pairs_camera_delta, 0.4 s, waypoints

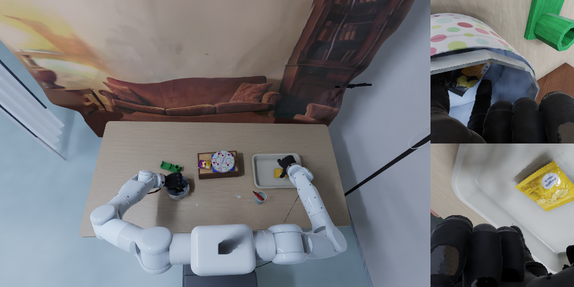R 430 155 1448, -9 55 83, -4 83 -55, 80, tips -26 -100 197, -19 -201 203, -6 -135 119, 4 -134 105, 26 -135 103. L -229 254 1453, -3 58 81, 94 -27 22, 47, tips 5 124 196, 13 182 194, -2 143 106, 14 142 90, 39 133 86. Camera 1410, 0 -50 -87

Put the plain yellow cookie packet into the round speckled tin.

R: position x=+0 y=+0 z=+0 rotation rx=+0.0 ry=+0.0 rz=+0.1 grip=-1 thumb thumb_x=+0 thumb_y=+0 thumb_z=+0 index index_x=+0 index_y=+0 index_z=+0 | L: position x=+1 y=-5 z=-10 rotation rx=-0.1 ry=+0.1 rz=+0.2 grip=+2
